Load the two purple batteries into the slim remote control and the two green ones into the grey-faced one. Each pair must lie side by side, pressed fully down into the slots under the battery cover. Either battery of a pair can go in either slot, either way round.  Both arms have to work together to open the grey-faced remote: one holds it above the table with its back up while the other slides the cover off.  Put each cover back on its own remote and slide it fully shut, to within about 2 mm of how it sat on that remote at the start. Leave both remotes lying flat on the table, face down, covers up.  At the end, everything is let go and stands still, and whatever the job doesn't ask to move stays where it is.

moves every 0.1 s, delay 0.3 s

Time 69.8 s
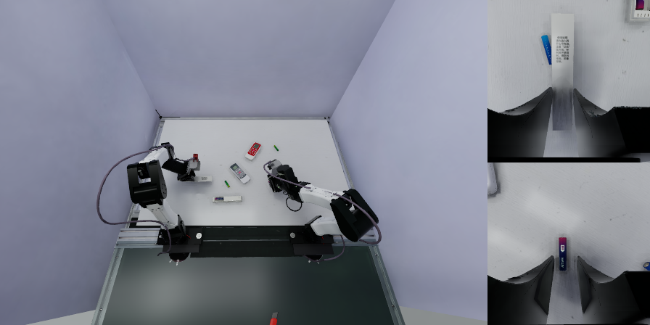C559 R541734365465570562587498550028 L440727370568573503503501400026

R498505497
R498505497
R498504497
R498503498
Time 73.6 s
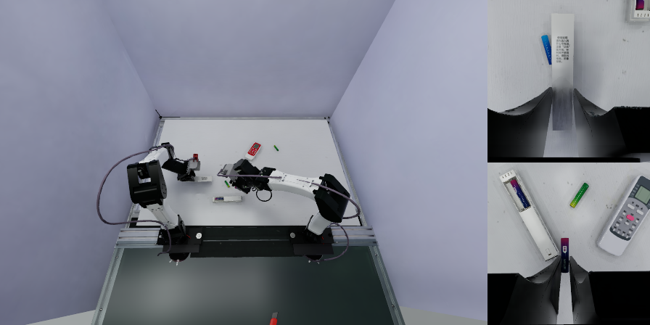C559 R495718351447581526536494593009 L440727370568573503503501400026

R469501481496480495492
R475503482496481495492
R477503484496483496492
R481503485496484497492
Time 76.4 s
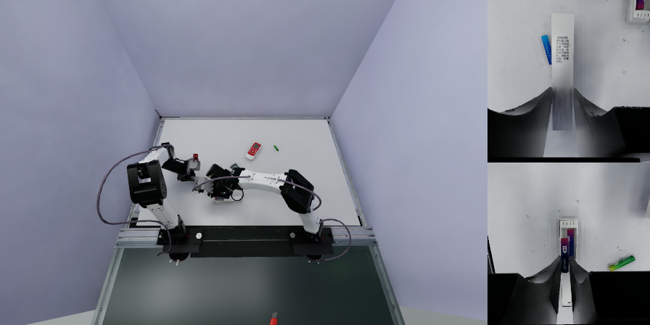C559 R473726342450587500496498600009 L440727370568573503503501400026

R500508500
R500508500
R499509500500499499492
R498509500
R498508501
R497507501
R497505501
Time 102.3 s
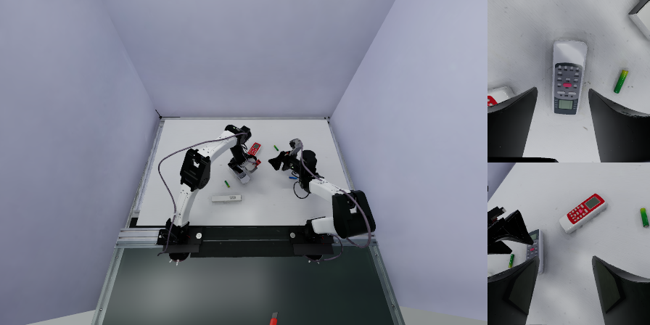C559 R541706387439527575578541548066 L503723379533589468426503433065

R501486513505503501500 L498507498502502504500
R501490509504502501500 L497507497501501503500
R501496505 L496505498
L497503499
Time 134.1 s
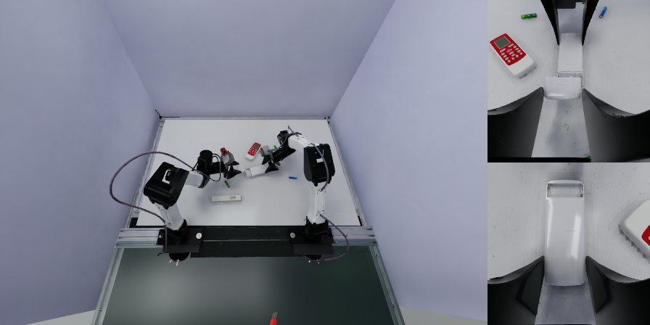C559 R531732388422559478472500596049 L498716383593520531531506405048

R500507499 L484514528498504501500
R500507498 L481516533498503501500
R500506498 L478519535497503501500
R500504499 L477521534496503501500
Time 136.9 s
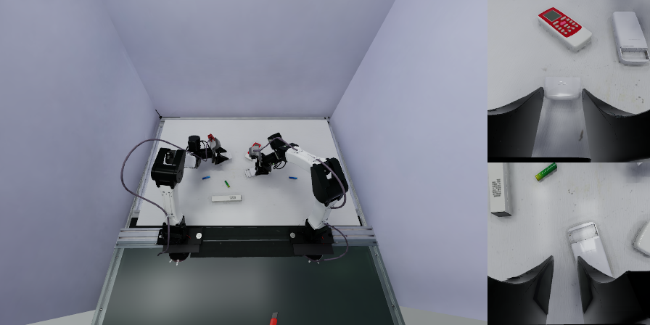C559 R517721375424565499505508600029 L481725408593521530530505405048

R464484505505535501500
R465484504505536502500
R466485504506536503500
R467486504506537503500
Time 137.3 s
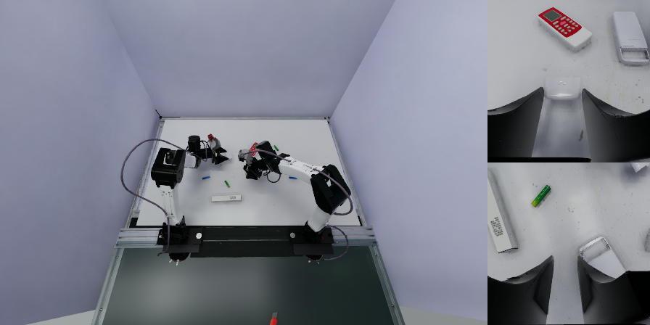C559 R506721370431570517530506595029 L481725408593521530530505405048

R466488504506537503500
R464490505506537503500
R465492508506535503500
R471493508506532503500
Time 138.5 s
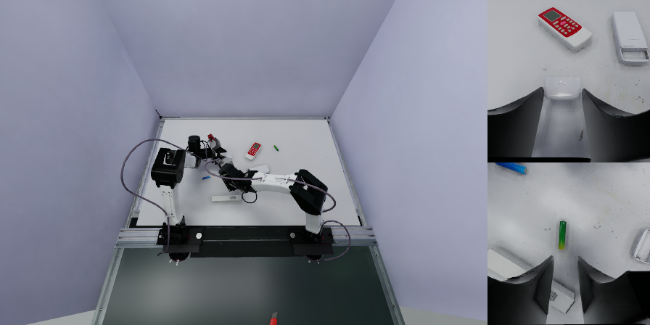C559 R485727361463576554581498559029 L481725408593521530530505405048

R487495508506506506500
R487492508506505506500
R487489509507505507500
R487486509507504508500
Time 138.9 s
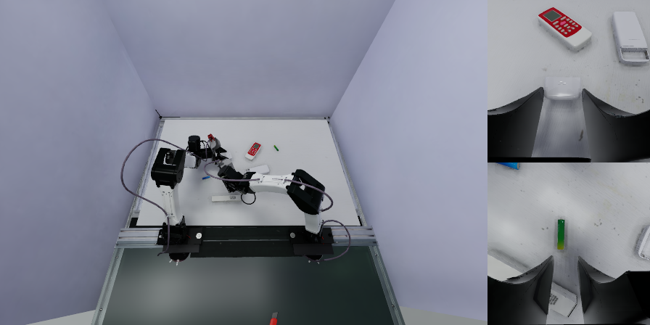C559 R485729361465576555583497556029 L481725408593521530530505405048

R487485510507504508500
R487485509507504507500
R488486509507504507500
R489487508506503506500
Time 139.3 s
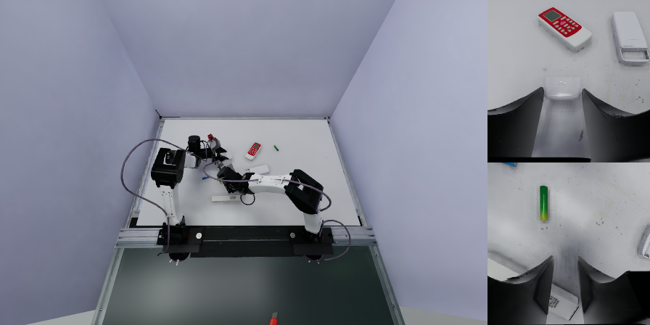C559 R485731361466577555583497556029 L481725408593521530530505405048

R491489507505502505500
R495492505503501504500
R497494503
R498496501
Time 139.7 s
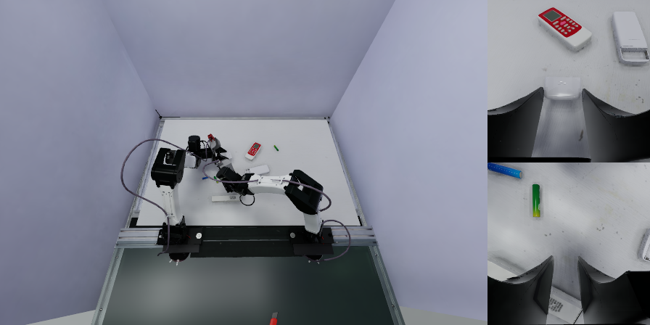C559 R483729362465573558584498554029 L481725408593521530530505405048

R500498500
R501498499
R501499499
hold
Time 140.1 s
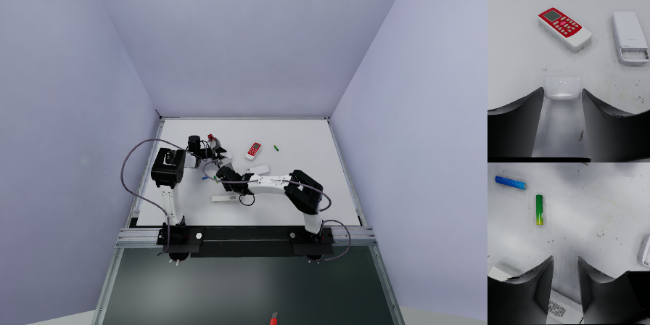C559 R481728363463571561585499553029 L481725408593521530530505405048

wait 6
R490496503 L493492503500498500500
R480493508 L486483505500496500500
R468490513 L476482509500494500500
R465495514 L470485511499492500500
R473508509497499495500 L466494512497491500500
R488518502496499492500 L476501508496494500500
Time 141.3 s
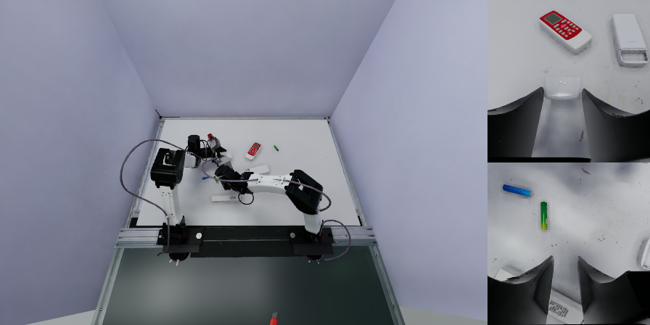C559 R478723365461569562585501553029 L481722408593520531530506405048

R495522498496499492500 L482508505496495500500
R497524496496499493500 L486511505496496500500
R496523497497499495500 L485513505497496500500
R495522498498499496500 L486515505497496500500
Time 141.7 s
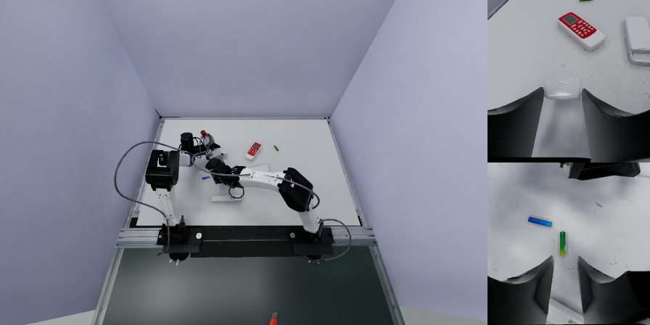C559 R468719369460567562585502553029 L473719412591519538537508407048

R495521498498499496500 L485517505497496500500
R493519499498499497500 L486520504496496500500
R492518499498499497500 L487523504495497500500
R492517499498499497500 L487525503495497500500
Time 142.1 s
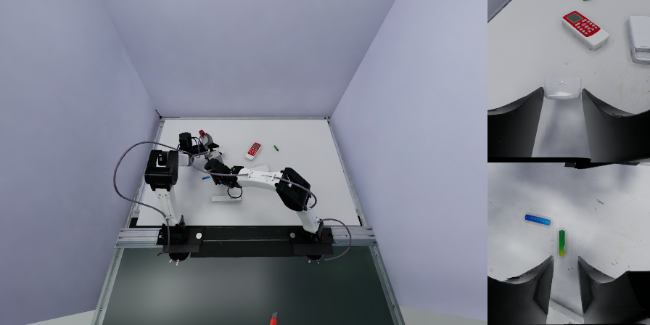C559 R468722369462569561585500553029 L471718413590519540539508408048

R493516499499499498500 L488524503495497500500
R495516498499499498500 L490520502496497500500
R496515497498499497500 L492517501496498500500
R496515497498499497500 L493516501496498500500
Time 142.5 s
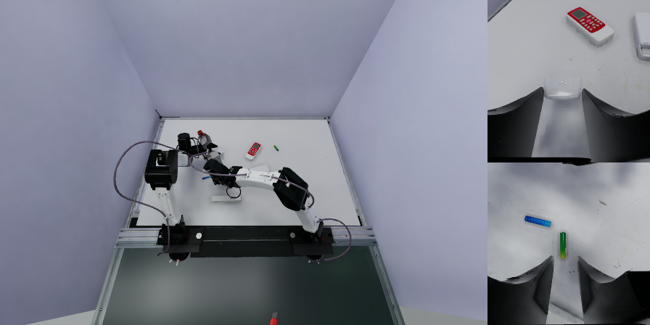C559 R467724370462569561585500553029 L469720414589519541540508409048

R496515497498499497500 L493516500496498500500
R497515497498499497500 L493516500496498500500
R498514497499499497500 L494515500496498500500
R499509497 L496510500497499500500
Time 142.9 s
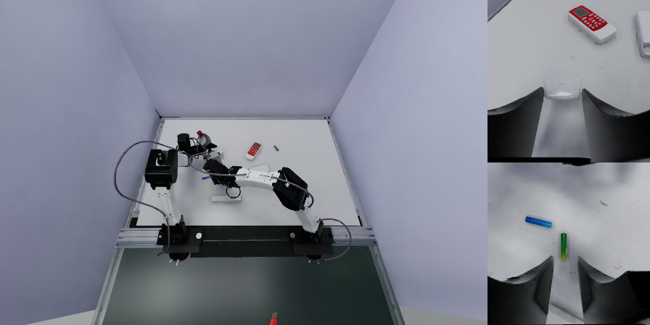C559 R467724370462569561585500553029 L468721414589519542541508409048

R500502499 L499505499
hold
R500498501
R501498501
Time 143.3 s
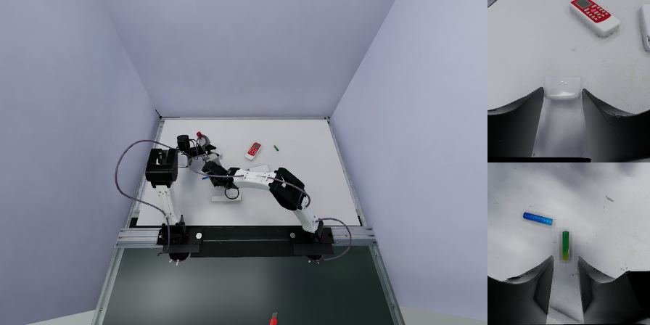C559 R466728369463571560584498554029 L467725414588520542542505409048

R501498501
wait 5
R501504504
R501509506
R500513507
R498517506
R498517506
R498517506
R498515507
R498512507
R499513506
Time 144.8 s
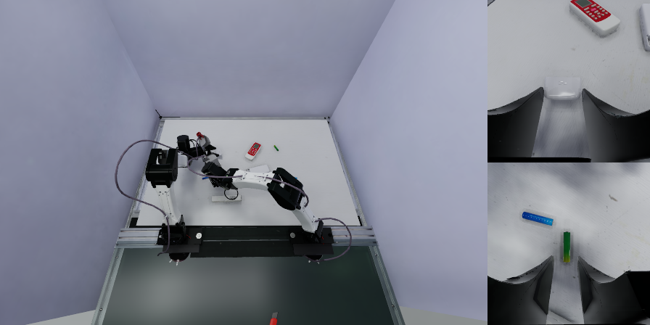C559 R465730369464571560584498554029 L467725414588521542542505409048

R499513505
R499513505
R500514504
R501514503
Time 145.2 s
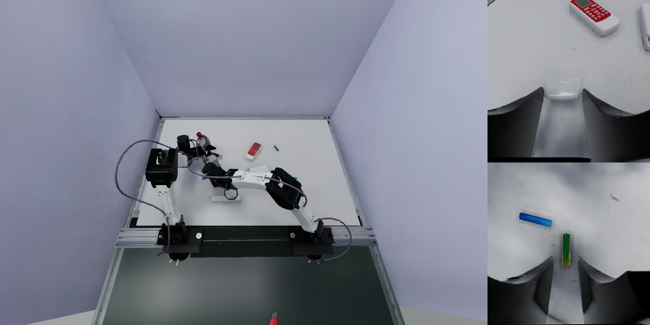C559 R465732370464571560584498554029 L467725414588521542542505409048

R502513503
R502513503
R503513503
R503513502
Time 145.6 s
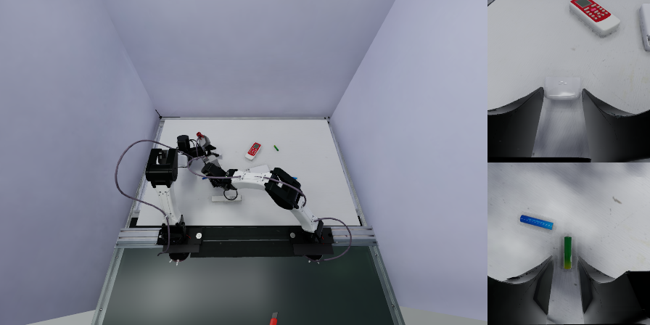C559 R464733370463571560584498554029 L467725414588521542542505409048

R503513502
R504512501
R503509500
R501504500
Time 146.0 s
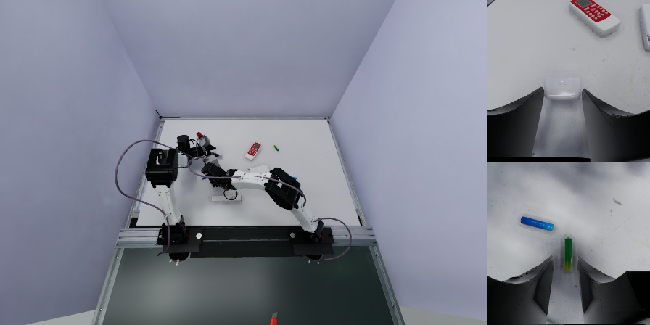C559 R464733371462570561584499554029 L467725414588521542542505409048

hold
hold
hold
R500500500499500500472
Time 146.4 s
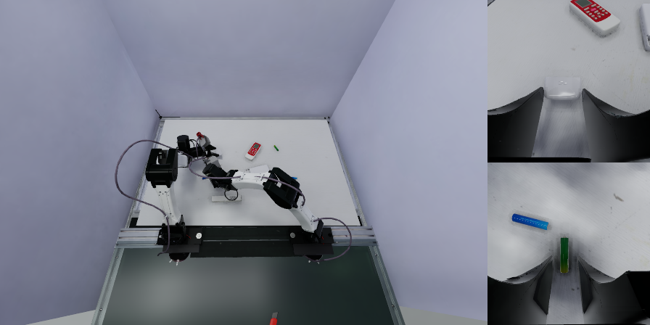C559 R465736371463571560584498554029 L467725414588521542542505409048

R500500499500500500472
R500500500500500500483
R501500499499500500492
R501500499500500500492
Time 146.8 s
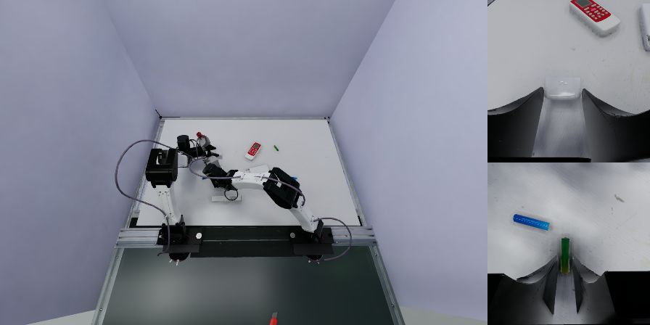C559 R465736371462571560584499554013 L467725414588521542542505409048

R501500499500500500492
R502495500
R501489500
R501479500
R502469499
R511460501498502499492
R519450503497504499492
R530447507496506500492
R537448509496508502492
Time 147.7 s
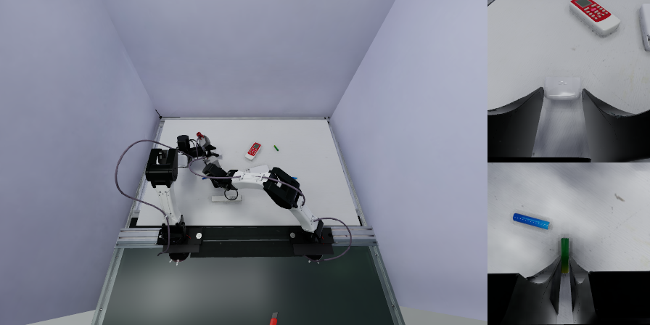C559 R465736371464572559584498554009 L467725414588521542542505409048

R535457507496508502492
R540470503495508500492
R544482499492508498492
R549489498491509497492
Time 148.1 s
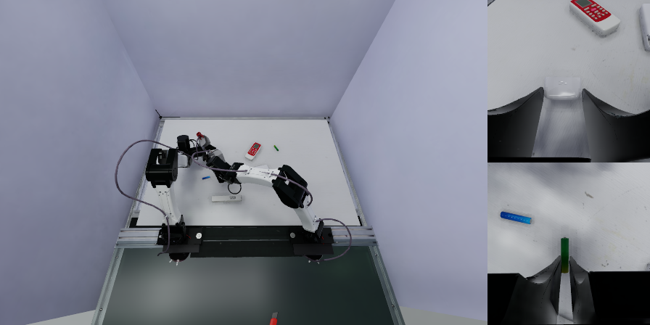C559 R474726374468575558587498550009 L467725414588521542542505409048

R551488500491510497492
R551487502492510498492
R550487501492509498492
R535489498494506499492
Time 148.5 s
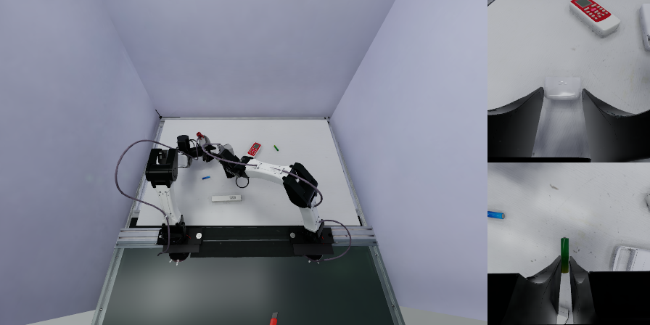C559 R486722376475579556590498543009 L467725414588521542542505409048

R532493496494506499492
R527497495495505499492
R529499496495505499492
R527498497495505500492
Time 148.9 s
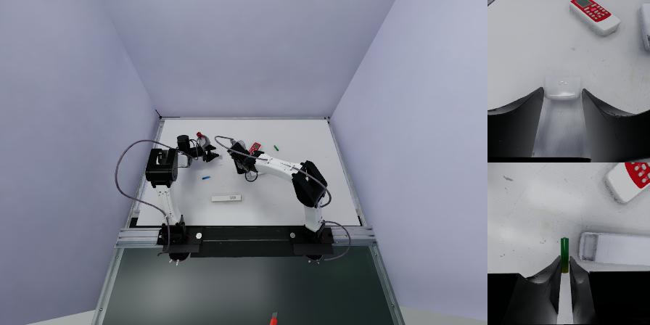C559 R500721379483583553594498534009 L467725414588521542542505409048

R520493499497504501492
R512495497498502501492
R505496495
R503499495
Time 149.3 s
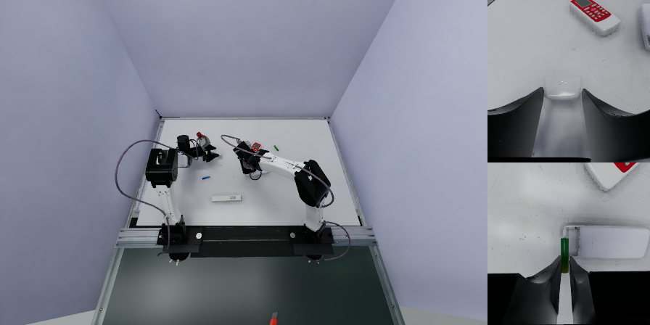C559 R508724379487586549595497530009 L467725414588521542542505409048

R503499497
R501498499
R500498501502501503492
R500498502502502503492
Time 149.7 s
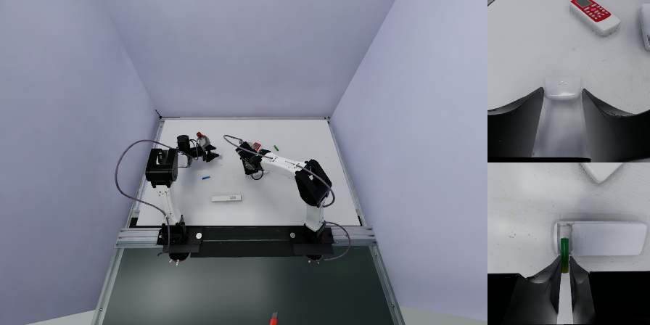C559 R510726378489588547596497529009 L467725414588521542542505409048

R499496503502501503492
R499494503502501503492
R498493502502501502492
R498493501
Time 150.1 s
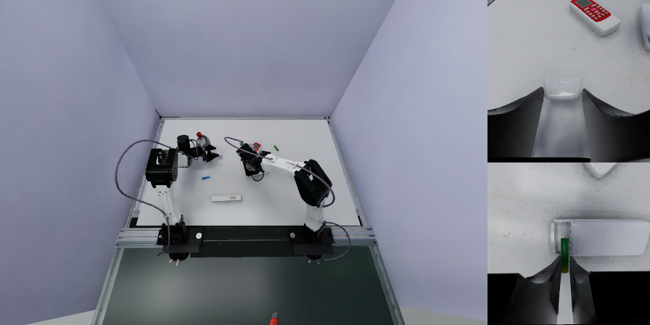C559 R511729378489588547596497529009 L467725414588521542542505409048

R498493501
R499493501
R498493500
R499493501
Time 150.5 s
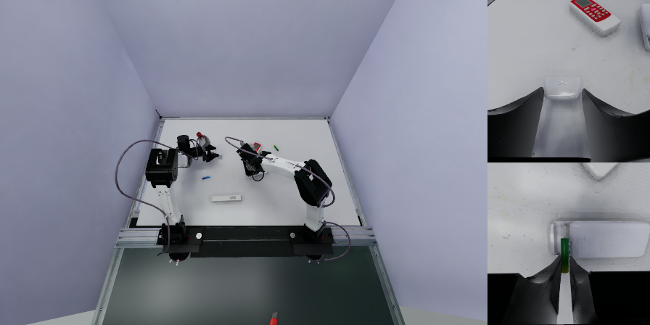C559 R511729378488587547596497529009 L467725414588521542542505409048

R499493501
R499494501
R499495500
R499497500
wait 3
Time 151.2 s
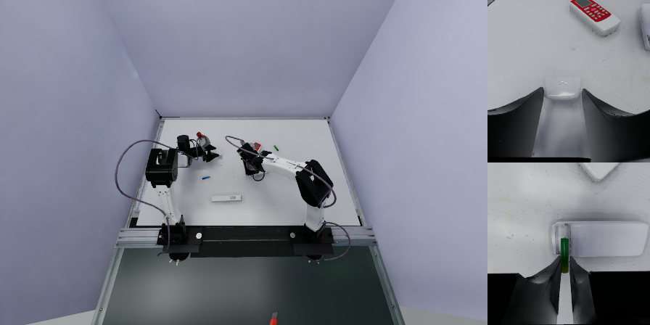C559 R511727379487587548596499528009 L467725414588521542542505409048

R500505502
R500508504
R500509504
R499511504
R499514504
R500516504
R500519504
R501521503498499497492
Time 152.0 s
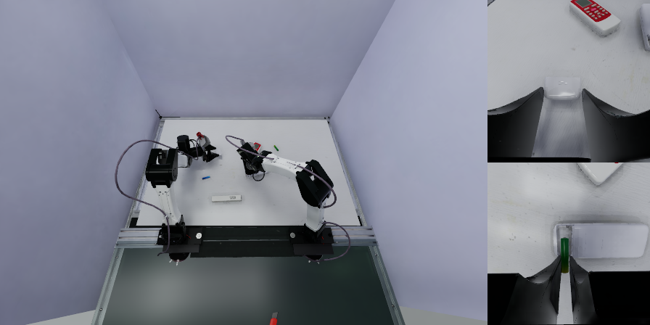C559 R510727379486586549596499528009 L467725414588521542542505409048

R502522502498499497492
R503520502498499497492
R503518502498499497492
R503518501498499497492
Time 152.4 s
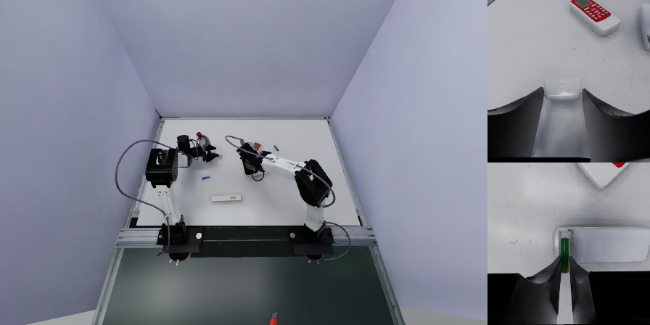C559 R509728380486586550596500528009 L467725414588521542542505409048

R504518500497499497492
R504517500497499497492
R504517500498499497492
R504516500498499497492
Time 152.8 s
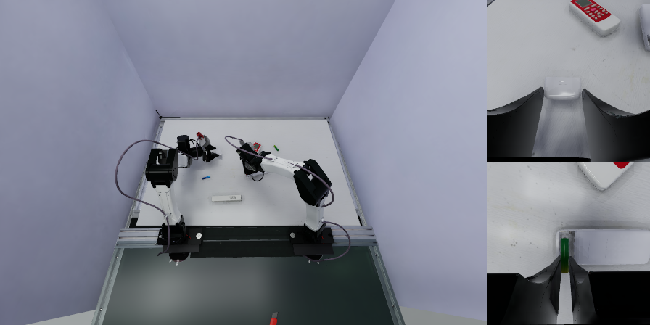C559 R509729381486586550596500528009 L467725414588521542542505409048

R504515499498499497492
R503509499
R501503499
R500500500
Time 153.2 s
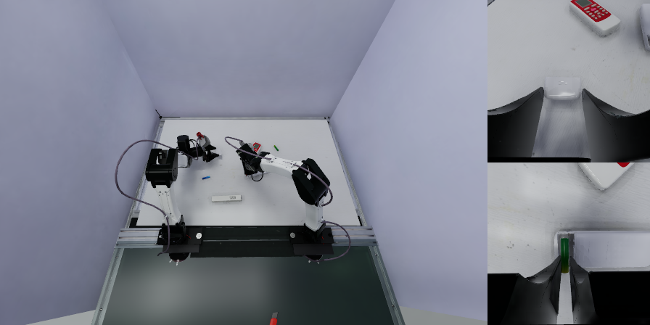C559 R509731381487586549596499528009 L467725414588521542542505409048

hold
R500500501
R499500502
R499501504
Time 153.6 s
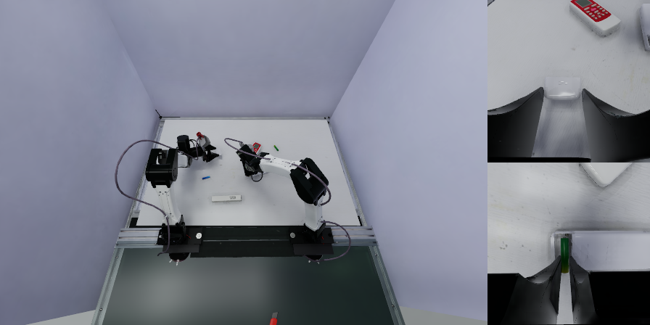C559 R510733381488587548596498529009 L467725414588521542542505409048

R498501504
R498500504
R498501503
R498500503
R498500503
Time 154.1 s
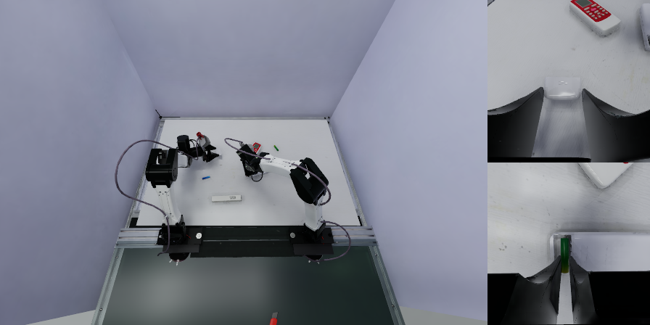C559 R510733381488587548596498529009 L467725414588521542542505409048

R498500503499500500514
R498500502499500500505
hold
R501499499499500500495
R501499498
R500499498
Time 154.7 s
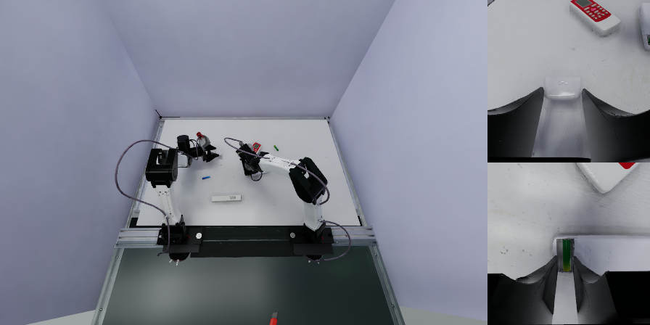C559 R509733382487587548596498529016 L467725414588521542542505409048

R500499498
R500493499
R500487499
R500482500
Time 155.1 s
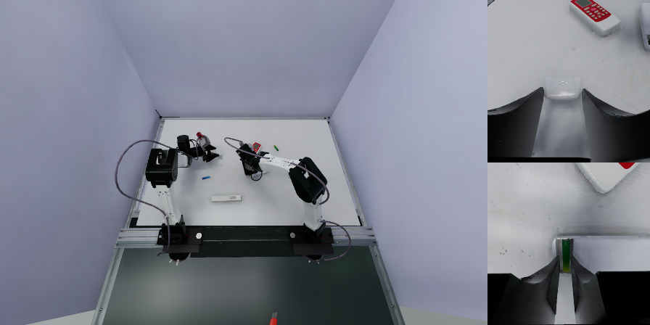C559 R510734382488587548596498529013 L467725414588521542542505409048

R499478500
R499475500
R499472500
R500466501502500502500
